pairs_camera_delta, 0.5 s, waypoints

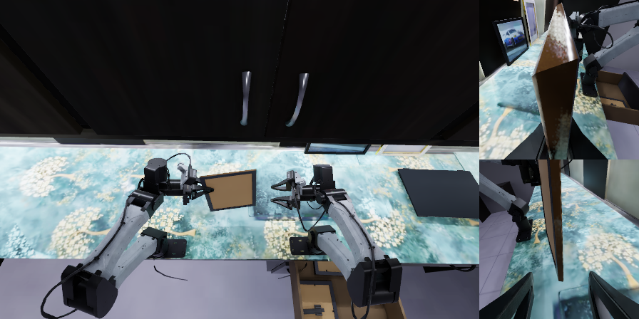R 130 127 790, -97 5 22, 11 -74 66, 55. L -104 99 742, 98 4 21, 11 75 -65, 11. Camera 1112, 2 -53 -85

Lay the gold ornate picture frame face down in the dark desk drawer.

R: position x=-19 y=-7 z=-36 rotation rx=+10.3 ry=-8.9 rz=-2.7 grip=+1 | L: position x=+3 y=-1 z=-23 rotation rx=+8.5 ry=+4.9 rz=+2.2 grip=-11
